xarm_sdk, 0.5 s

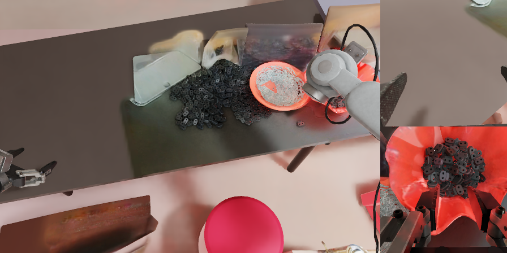R 666 -380 114, 41 -41 -81, -70 -71 1, 35. L 438 437 122, 72 -27 -64, -35 -94 0, 99. Camera 159 3 855, 45 4 -89, 2 -100 -4
right.set_servo_cartesian([666.3, -380.4, 114.2, 179.6, -35.5, -44.2])
right.set_gripper_position(299)
left.set_servo_cartesian([438.3, 436.8, 122.2, -179.7, -50.3, -20.7])
left.set_gripper_position(840)

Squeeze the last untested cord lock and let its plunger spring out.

right.set_servo_cartesian([596.7, -287.3, 63.6, 179.9, -35.1, -71.0])
right.set_gripper_position(302)
left.set_servo_cartesian([438.3, 436.7, 122.2, -179.6, -50.3, -20.7])
left.set_gripper_position(849)
